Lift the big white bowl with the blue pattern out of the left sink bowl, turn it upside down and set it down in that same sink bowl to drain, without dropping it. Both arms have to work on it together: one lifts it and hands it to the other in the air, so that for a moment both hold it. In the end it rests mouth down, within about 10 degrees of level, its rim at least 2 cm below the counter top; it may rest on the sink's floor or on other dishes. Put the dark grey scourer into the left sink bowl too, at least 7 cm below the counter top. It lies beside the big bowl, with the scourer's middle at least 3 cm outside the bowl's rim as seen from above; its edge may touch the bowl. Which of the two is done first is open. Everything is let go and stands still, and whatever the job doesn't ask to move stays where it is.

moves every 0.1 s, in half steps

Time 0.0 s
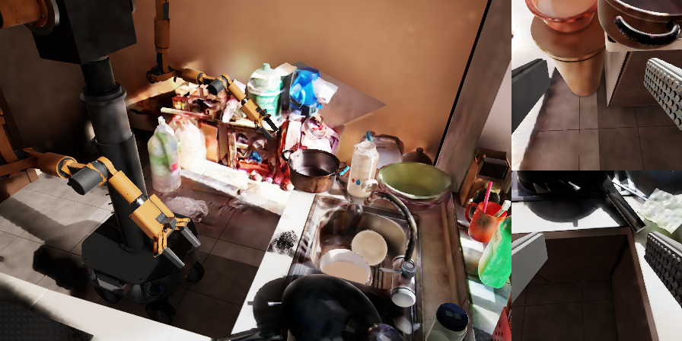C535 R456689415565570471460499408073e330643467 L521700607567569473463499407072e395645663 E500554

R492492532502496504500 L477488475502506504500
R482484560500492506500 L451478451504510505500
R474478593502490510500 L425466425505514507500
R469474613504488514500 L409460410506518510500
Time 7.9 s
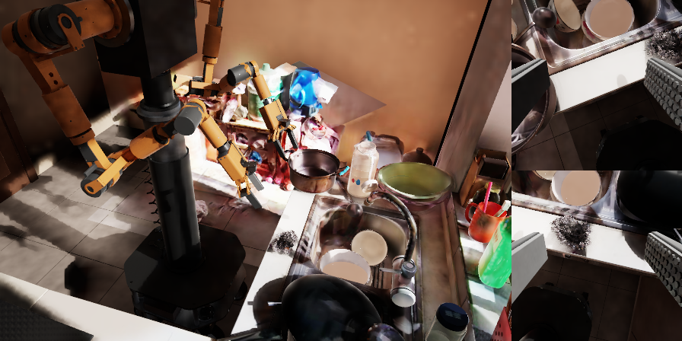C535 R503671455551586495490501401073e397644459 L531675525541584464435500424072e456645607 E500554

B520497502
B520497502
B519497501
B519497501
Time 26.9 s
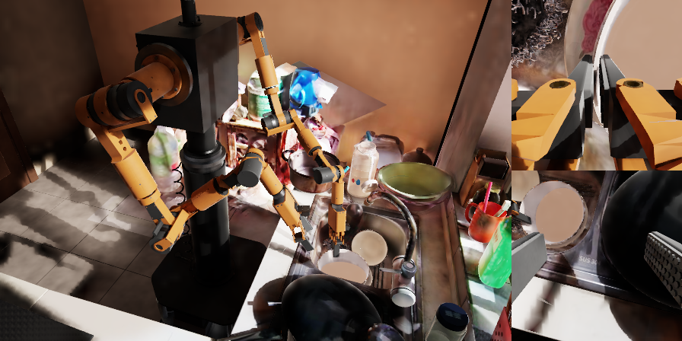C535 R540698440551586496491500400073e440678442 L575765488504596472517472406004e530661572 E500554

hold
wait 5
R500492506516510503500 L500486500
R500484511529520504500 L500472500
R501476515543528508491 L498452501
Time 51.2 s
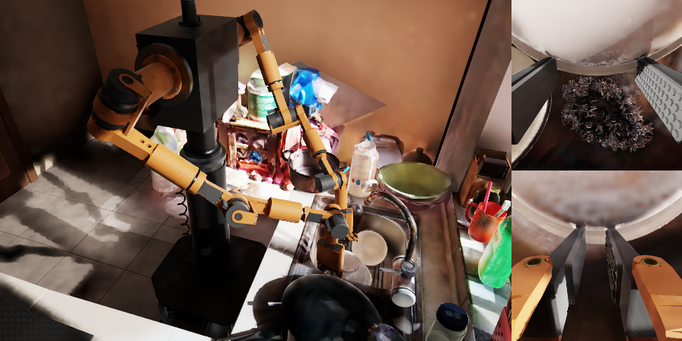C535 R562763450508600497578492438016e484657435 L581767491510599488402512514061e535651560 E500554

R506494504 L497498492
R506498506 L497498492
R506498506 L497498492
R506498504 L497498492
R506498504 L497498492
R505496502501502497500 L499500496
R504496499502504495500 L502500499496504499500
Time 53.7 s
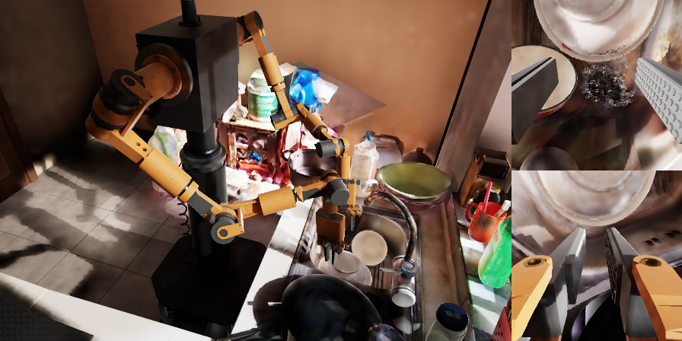C535 R560731451513599500577490437016e478662427 L579736492509598482402512517061e539657577 E500554

R446412502500500500540 L461410529500500500512
R436416506501500497540 L453416536502500499510
R428420507500500500526 L448416538e480522520
R442438504500500500514 L457436534e476522511
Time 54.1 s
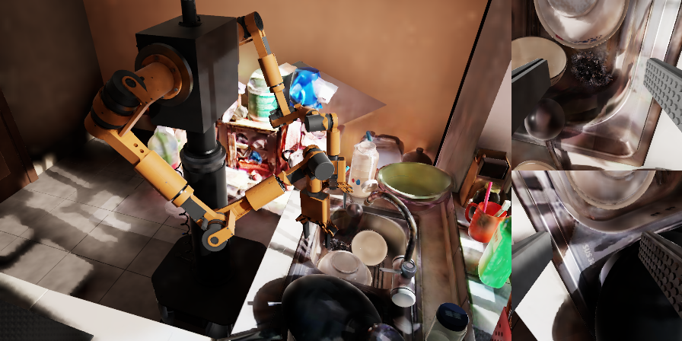C535 R546710452514599500577489437069e473664424 L568715500509598483402512517071e538660582 E500554

R458454502500500500506 L468454524
R477478500 L485478512
R496496501 L497496503
hold
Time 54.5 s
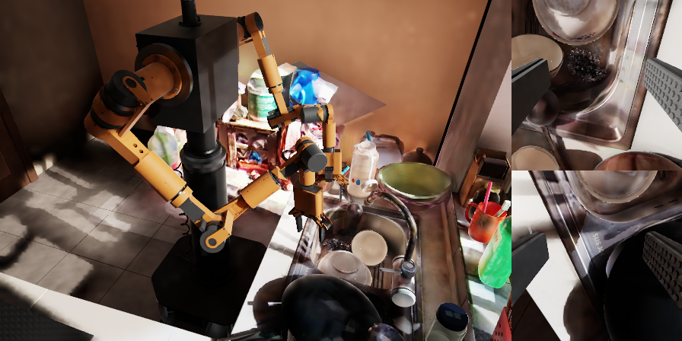C535 R542706452513599500577490437071e473664423 L565711502509598483402512517071e536661583 E500554

hold
hold
hold
hold
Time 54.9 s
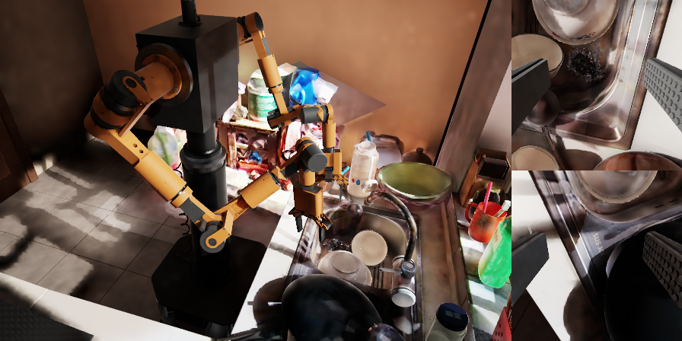C535 R542706452513599500577490437071e473664423 L565711502509598483402512517071e536661583 E500554

hold
hold
hold
hold
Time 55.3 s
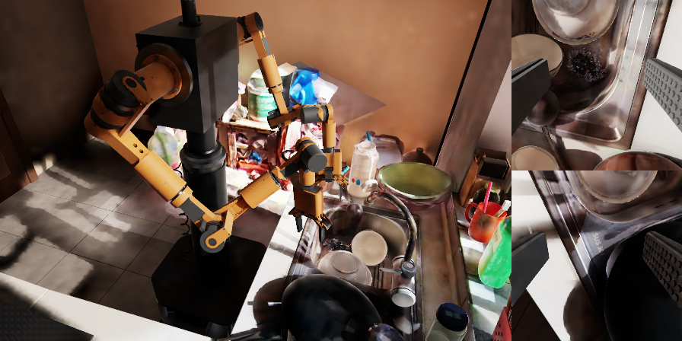C535 R542706452513599500577490437071e473664423 L565711502509598483402512517071e536661583 E500554

hold
hold
hold
hold
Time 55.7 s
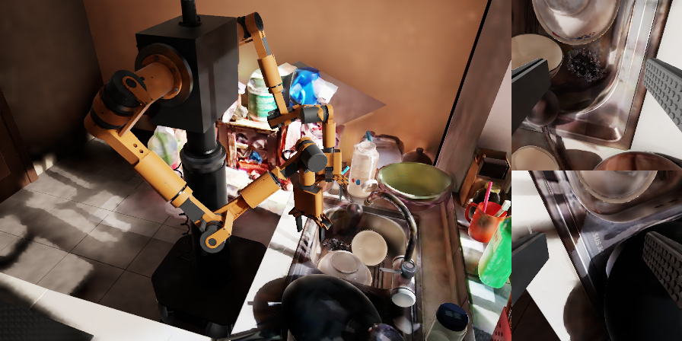C535 R542706452513599500577490437071e473664423 L565711502509598483402512517071e536661583 E500554

done
